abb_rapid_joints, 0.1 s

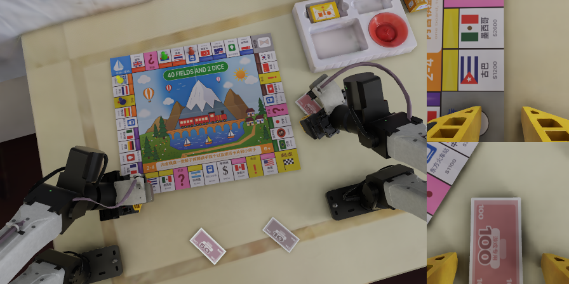R joints 5 66 15 -8 -10 -16, 231 -296 13, 49 22 -84, 42 -91 0, 67. L joints -30 74 23 -27 26 61, 136 188 14, -4 -48 -88, -100 8 1, 32. Camera 41 -1 813, 22 -3 -98, -24 -97 -3
T_ROB_R: MoveAbsJ [5.5,65.8,14.6,-7.8,-9.6,-16.1], vmax, fine, tool0;
T_ROB_R: g_MoveTo 67.3;
T_ROB_L: MoveAbsJ [-30.4,73.6,23.3,-27.1,26.2,61.4], vmax, fine, tool0;
T_ROB_L: g_MoveTo 31.9;

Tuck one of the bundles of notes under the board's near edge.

T_ROB_R: MoveAbsJ [5.5,65.8,14.6,-7.8,-9.5,-16.1], vmax, fine, tool0;
T_ROB_R: g_MoveTo 63.6;
T_ROB_L: g_MoveTo 30.8;
